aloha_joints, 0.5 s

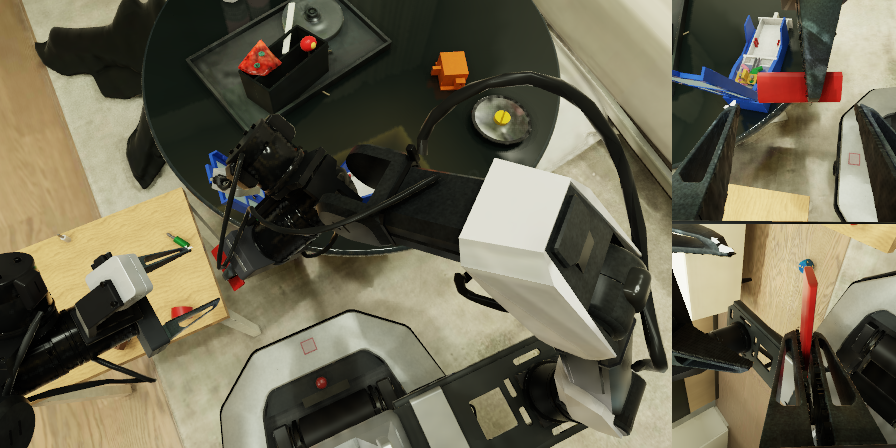R joints 38 124 -96 28 38 36, 312 40 240, -5 76 -65, 22 -63 -75, 4. L joints -21 103 -51 -13 -48 42, 318 81 261, 22 -87 -44, -97 -17 -15, 68. Camera 157 -33 742, 31 -13 -94, -39 -92 0
[-0.369, 1.805, -0.885, -0.233, -0.830, 0.739, 0.67, 0.661, 2.156, -1.667, 0.493, 0.661, 0.620, 0.04]

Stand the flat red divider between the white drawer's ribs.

[-0.349, 1.788, -0.892, -0.186, -0.845, 0.758, 0.67, 0.658, 2.149, -1.670, 0.501, 0.656, 0.618, 0.00]
